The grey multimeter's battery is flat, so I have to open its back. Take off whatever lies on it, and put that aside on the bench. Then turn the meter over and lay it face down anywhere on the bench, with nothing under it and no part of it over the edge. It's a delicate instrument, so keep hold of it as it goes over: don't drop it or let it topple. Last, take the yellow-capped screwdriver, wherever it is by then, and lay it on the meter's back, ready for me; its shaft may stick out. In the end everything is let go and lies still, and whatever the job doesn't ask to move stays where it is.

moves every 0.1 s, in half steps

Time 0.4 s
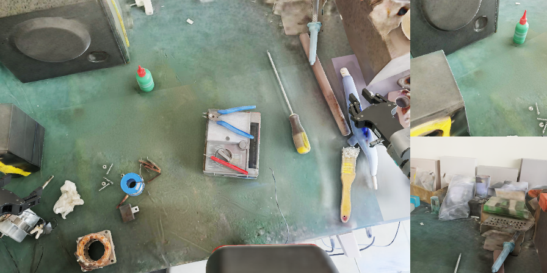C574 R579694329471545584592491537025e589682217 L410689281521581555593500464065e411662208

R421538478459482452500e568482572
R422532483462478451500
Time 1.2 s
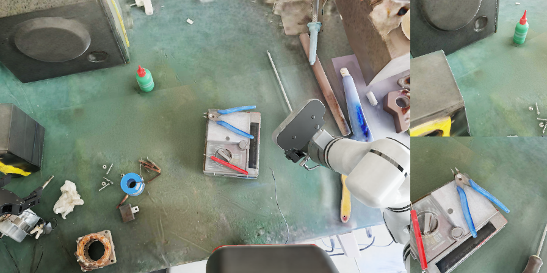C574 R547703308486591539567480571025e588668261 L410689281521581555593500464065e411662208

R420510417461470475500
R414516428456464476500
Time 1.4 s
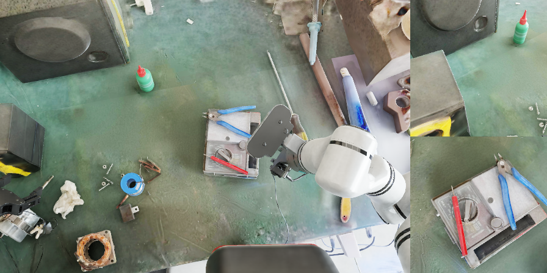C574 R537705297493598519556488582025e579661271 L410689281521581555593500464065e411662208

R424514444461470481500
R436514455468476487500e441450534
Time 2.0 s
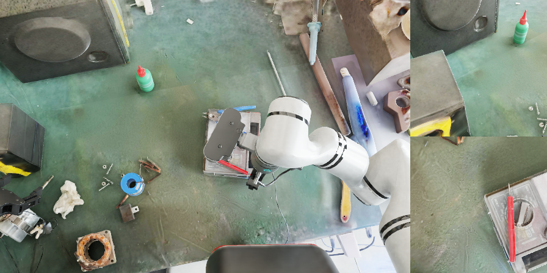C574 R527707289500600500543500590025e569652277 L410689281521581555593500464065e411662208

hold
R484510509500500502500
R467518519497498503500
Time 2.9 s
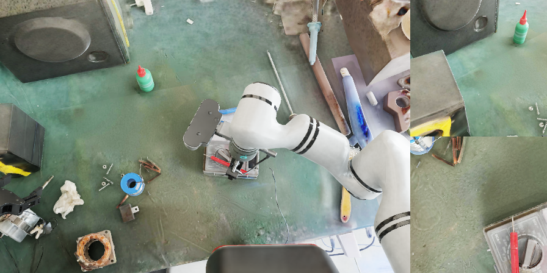C574 R517717295498600496543504590025e564648279 L410689281521581555593500464065e411662208

hold
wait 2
R500504500
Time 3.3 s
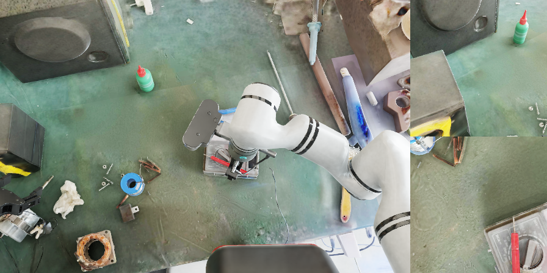C574 R517717295498600496542504590025e564648279 L410689281521581555593500464065e411662208

R500508500
R500512500
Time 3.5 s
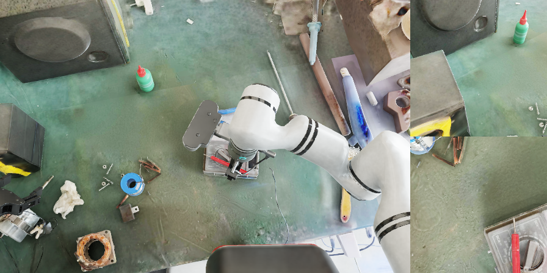C574 R517718295498600496542504591025e564649279 L410689281521581555593500464065e411662208

R500514500
R500512498
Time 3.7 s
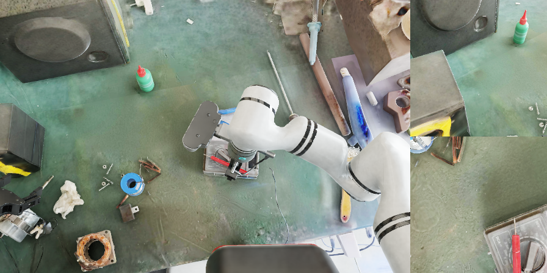C574 R517719295498600496542504590025e564649279 L410689281521581555593500464065e411662208

R500512498e509494504
R500500500
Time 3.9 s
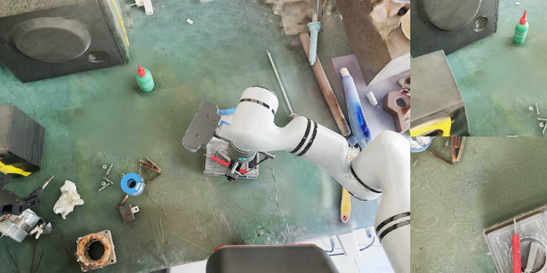C574 R517719296498600496542504590023e565649279 L410689281521581555593500464065e411662208

R500500500
R500500498
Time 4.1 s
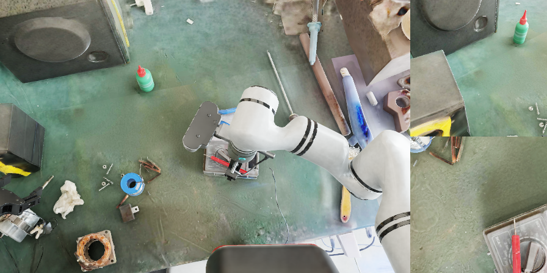C574 R517719296498600496542504590023e565648279 L410689281521581555593500464065e411662208

R500498498
hold
R500500498500500500477
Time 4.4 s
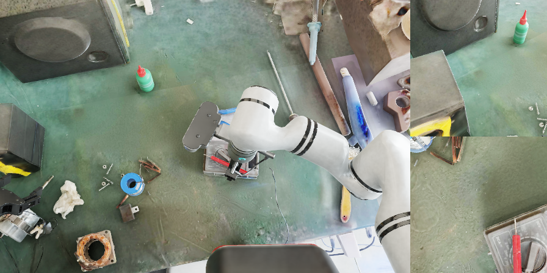C574 R517719295498600496542504591018e565648279 L410689281521581555593500464065e411662208

R500504500500500500477
R502504500500500500488
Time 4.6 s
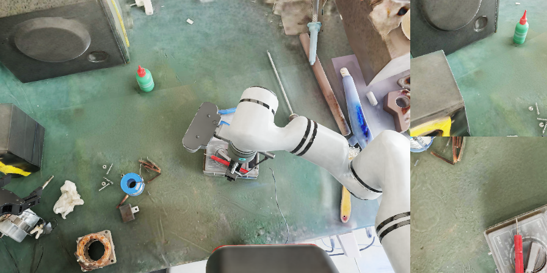C574 R517719295498600496542504591007e565648279 L410689281521581555593500464065e411662208

R500502500500500500494
R500502500500500500494
R502502500500500500494
R506482499500502500494
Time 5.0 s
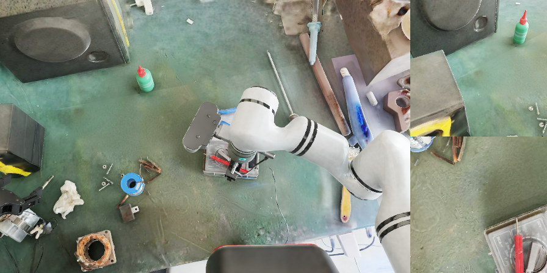C574 R517719295498600496542504591007e565648279 L410689281521581555593500464065e411662208

R511464496500504500494
R543452489500516500494
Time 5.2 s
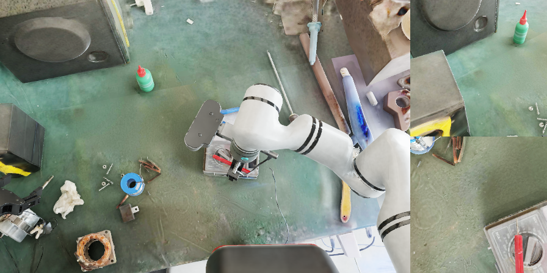C574 R518715294498600496545504589007e567648280 L410689281521581555593500464065e411662208

R572448481500528500494
R604466476500540498494
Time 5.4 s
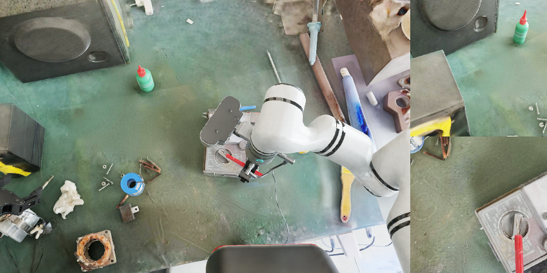C574 R526710292497600497556504583007e574648279 L410689281521581555593500464065e411662208

R620484469500546498494e614506484
R624512466498544498494e626508469
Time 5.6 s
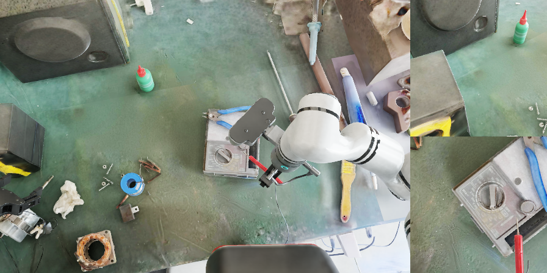C574 R538709288497600497569504572007e586650277 L410689281521581555593500464065e411662208

R619530471500542500494
R595556476500530500494
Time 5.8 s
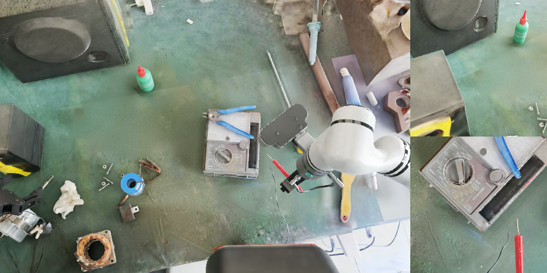C574 R549713285497600498578504563007e597652272 L410689281521581555593500464065e411662208

R576574480498520500494e577526437
R544568485498512500494e549518454
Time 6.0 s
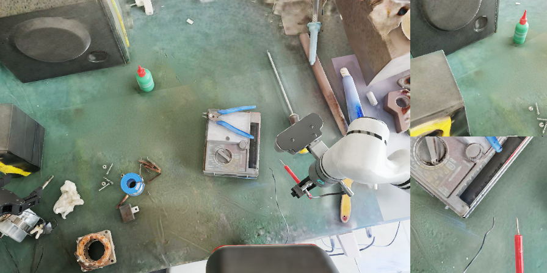C574 R556721283496600497581505558007e603655266 L410689281521581555593500464065e411662208

R526554495500506498494
R506534499
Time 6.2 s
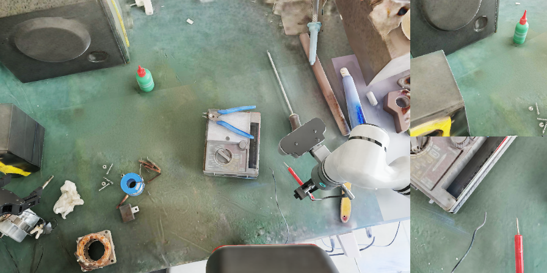C574 R558726283497600498582504557007e605657263 L410689281521581555593500464065e411662208

R500520498
R500508500
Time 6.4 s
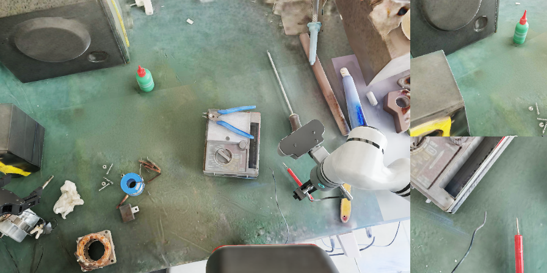C574 R558727283497600498582504557007e605657262 L410689281521581555593500464065e411662208

hold
hold
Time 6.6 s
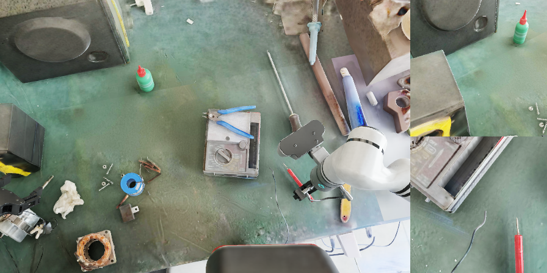C574 R558727283497600497582504557007e605657262 L410689281521581555593500464065e411662208

hold
R500498500500502500517 L521506515495492497464
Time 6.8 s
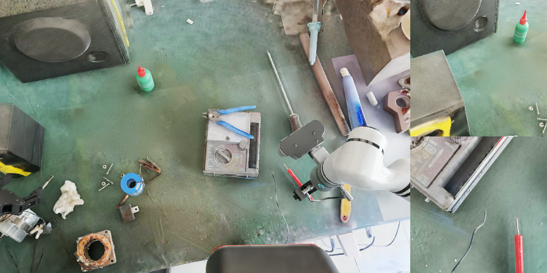C574 R558727283497600497582504557007e605657262 L410689281521581555593500464065e411662208

R500496500500502500517 L544510530489482493464
R504480501500500500513 L573516549484478490476e489496541
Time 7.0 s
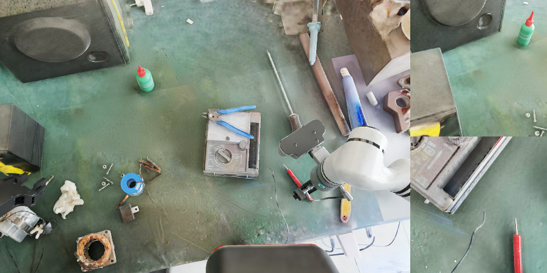C574 R558727283497600497583504556021e605657263 L417691285519584551597494475033e411663212

R508466500 L587520558480472487494e485488560
R532452503 L594516558482472490500
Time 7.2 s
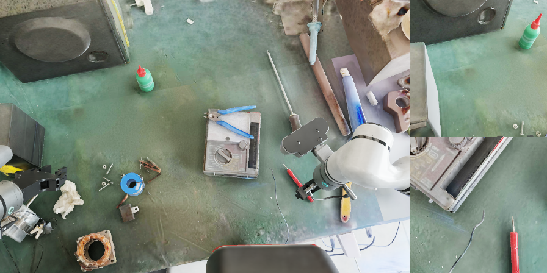C574 R559723283496600497582505556023e607655263 L426694290518587546598486488030e410662219

R555444502 L597514554484472490500
R580444501 L607512544486474491500e510490601
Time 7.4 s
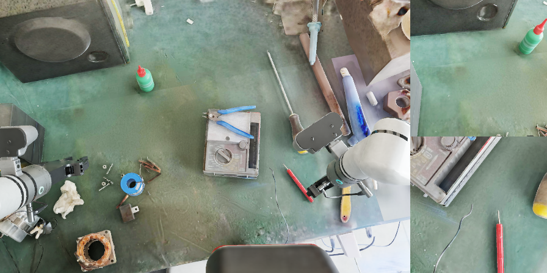C574 R565717284496600498582505557023e611651262 L437696295516589542598482501030e411662230

R594448500 L613512535485474493500e518484602
R586460501e563446465 L612510529487476495500
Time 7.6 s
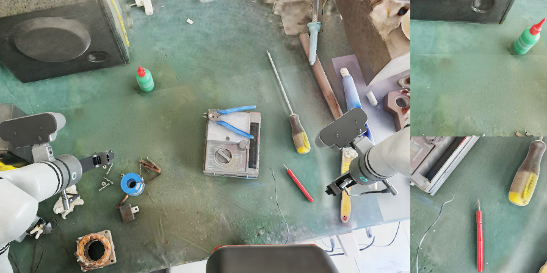C574 R573712284496600497582505557023e617647259 L448698298514591538597479514030e413661240

R570468499e550450468 L615510528487478495500
R536482502 L620512525487476493500e569488603
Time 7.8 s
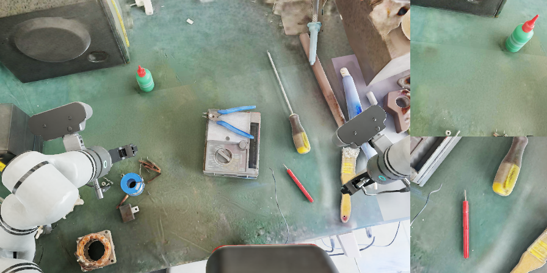C574 R579709284497600498582504557023e621643256 L460699300513593534594478525030e420661251

R514496501 L620512521485474493500e576480593
L617512518485472495500
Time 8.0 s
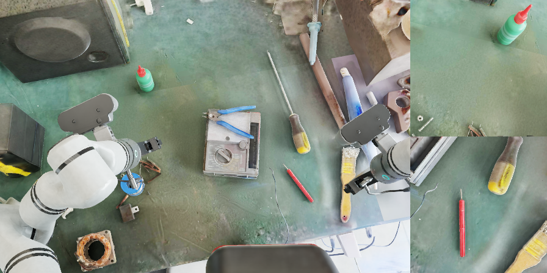C574 R580709284497600498582504556023e622642256 L471701302511595530590477538030e429659260

L620514514484468497500
Re507486497 L622516513482468496500
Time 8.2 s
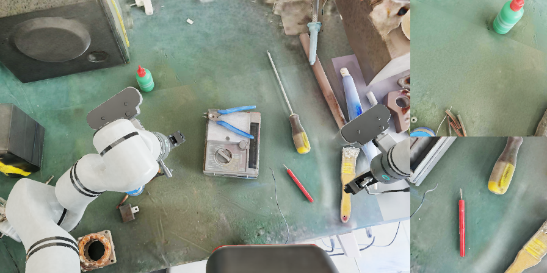C574 R580709284497600497582504556023e622642256 L483703304509596525583479551030e440658267

Re507486497 L622516513483468494500e595468550
L621516517484468497500e591456543
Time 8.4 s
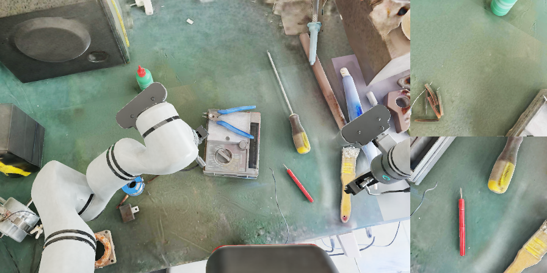C574 R580709284497600497582504556023e623640256 L495705305508598519575482564030e450655272

L618514524486468499500
L619514526486468499500
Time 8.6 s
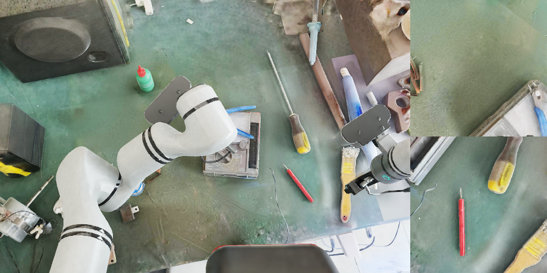C574 R580709284497600497582504556023e623640256 L507707308506599514565486574030e461650275

L617516528486468499500
L597512524490474498500
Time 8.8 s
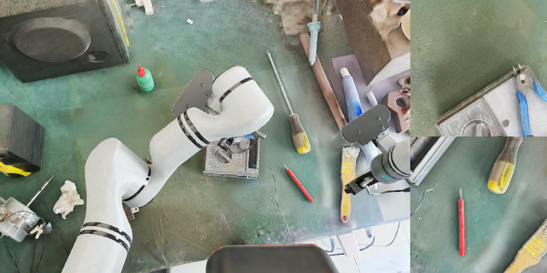C574 R580709284497600497583504556023e623640256 L517709311505599510556489582030e472645276

L578506517494480499500
L541502507496490501500e543458499
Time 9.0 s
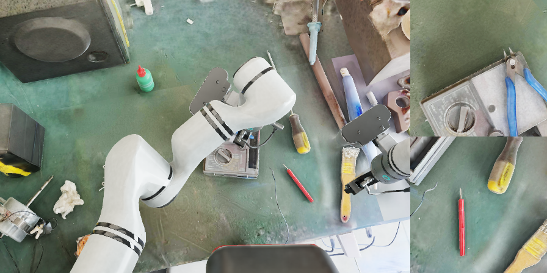C574 R580709284497600497583504556023e623640256 L524710312504600508551491586030e479640276

L516496500e512480503
hold
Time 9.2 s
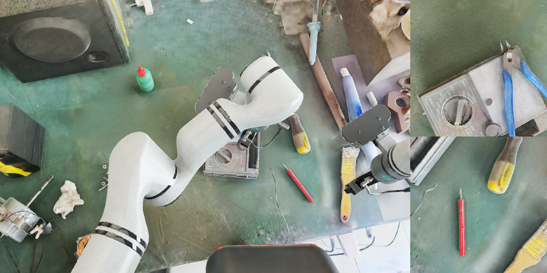C574 R580709284497600497583504556023e623640256 L525710312504600507551492586030e481638276

hold
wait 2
L486504509
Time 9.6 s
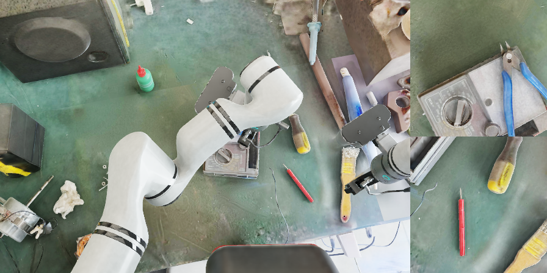C574 R580709284497600497583504556023e623640256 L524710313504600507551492586030e480638276

L472508516500498500500
L464514523500496500500
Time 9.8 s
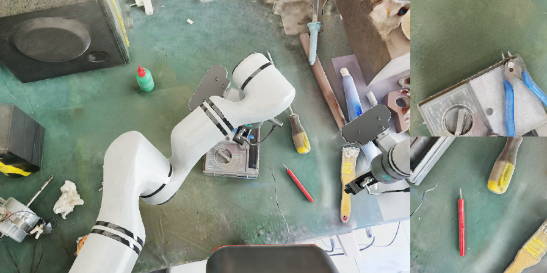C574 R580709284497600497583504556023e623640256 L521711314504600507550492586030e478639276

L464520525500496498500
L474520517
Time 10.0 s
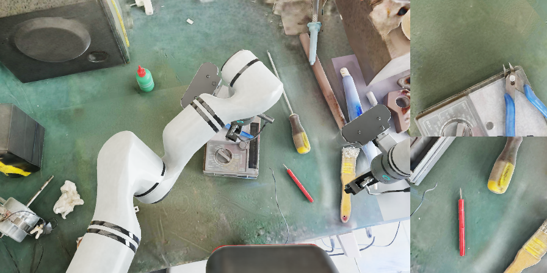C574 R580709284497600497583504556023e623640256 L518713317504600507549492587030e476640277

L483520511
L495510505
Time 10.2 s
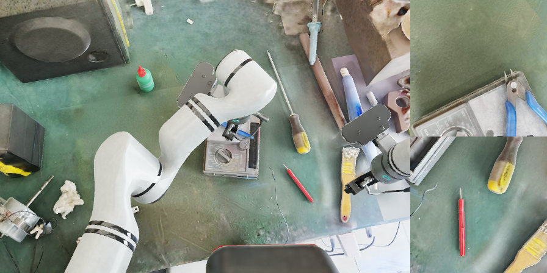C574 R580709284497600497583504556023e623640256 L517714318505600507548491587030e475641277

L496506501
L500502500
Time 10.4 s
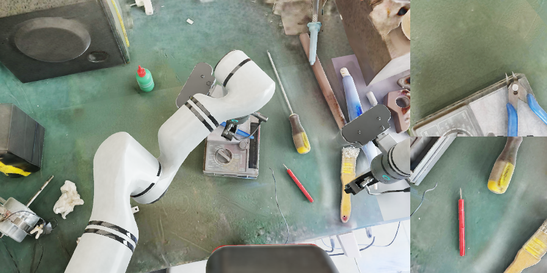C574 R580709284497600497583504556023e623640256 L517715318505600507548491587030e475641277

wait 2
L500504500
L500506500
L500508500
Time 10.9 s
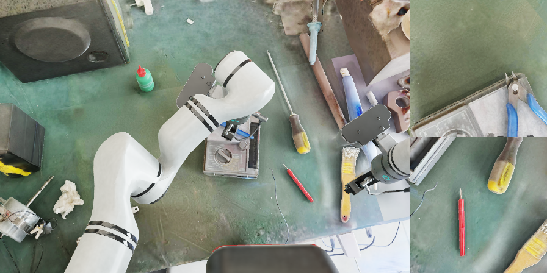C574 R580709284497600497583504556023e623640256 L517715318505600508548491587030e475641277

L500508500
L500508500
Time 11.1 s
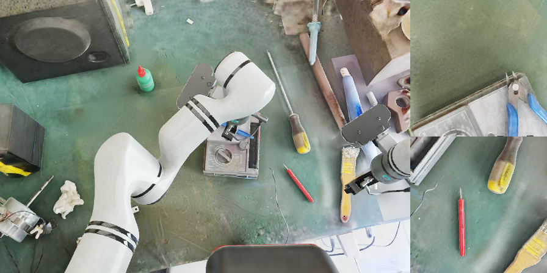C574 R580709284497600497583504556023e623640256 L517716318505600508548491587030e475642277

L498508500
L498508498
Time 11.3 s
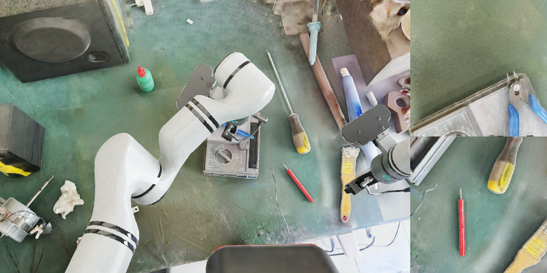C574 R580709284497600497583504556023e623640256 L517717318505600507548491587030e475642277

L500510500
L502508500e495492505
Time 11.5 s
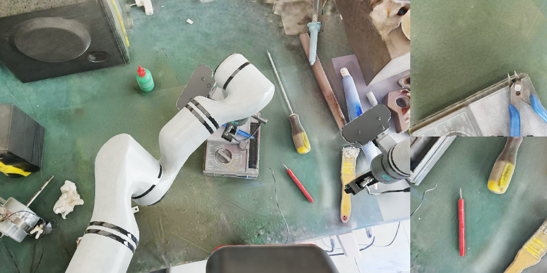C574 R580709284497600497583504556023e623640256 L517718318505600507548491587030e475642277

L498508500e495492505
L500504502
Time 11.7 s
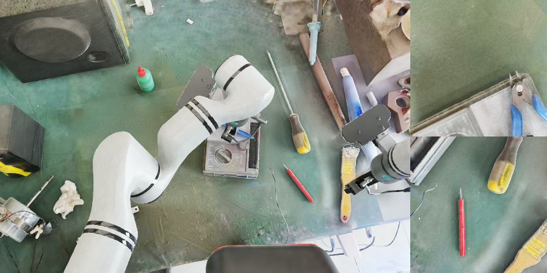C574 R580709284497600497583504556023e623640256 L517718317504600507549491587030e474641277

L500506500
L500500500
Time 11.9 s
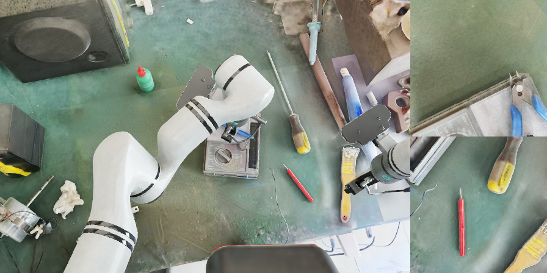C574 R580709284497600497583504556023e623640256 L517718318505600507549491587030e474641277

hold
hold
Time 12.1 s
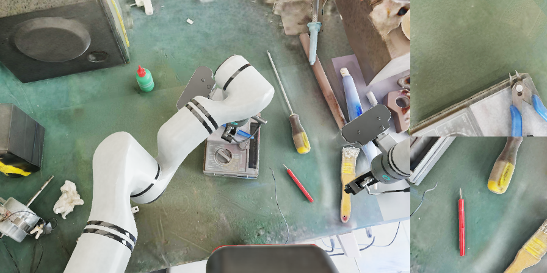C574 R580709284497600497583504556023e623640256 L517718318505600507549491587030e474641277

hold
L500506500500500500470
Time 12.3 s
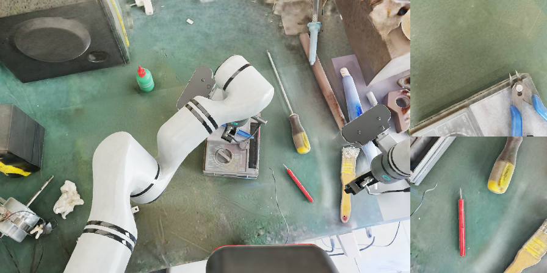C574 R580709284497600497583504556023e623640256 L517718318505600507549491587030e474641277

L500510500500500500470
L500506500500500500483
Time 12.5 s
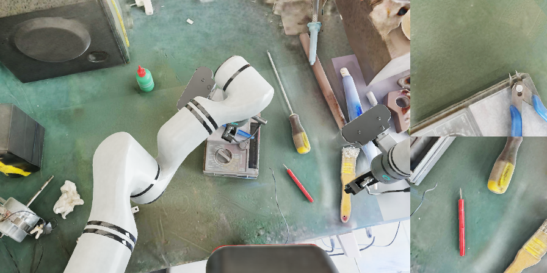C574 R580709284497600497583504556023e623640256 L517719318505600508549491587012e474642277

L498504498500500500489
L498504498500500500489
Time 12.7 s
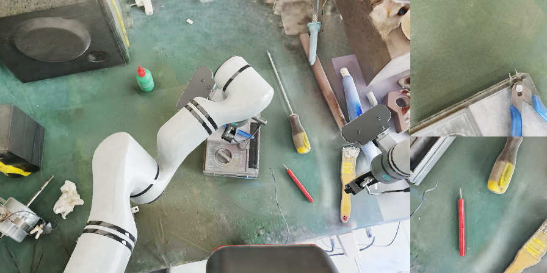C574 R580709284497600497583504556023e623640256 L517719318505600508549491587012e474642277

L498504498498500502489
L498504500
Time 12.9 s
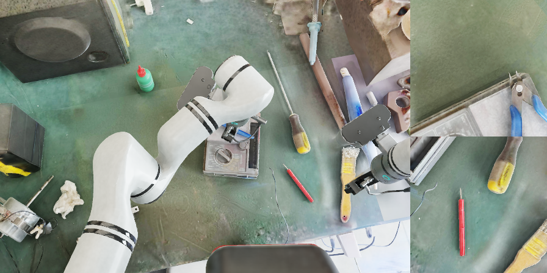C574 R580709284497600497583504556023e623640256 L517719318505600507549491587012e474641277

L498504500
L498504498
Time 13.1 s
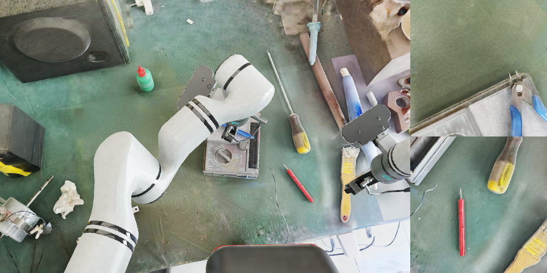C574 R580709284497600497583504556023e623640256 L517719318505600507549492587012e474641277

L498504498
L495488503
L490474506
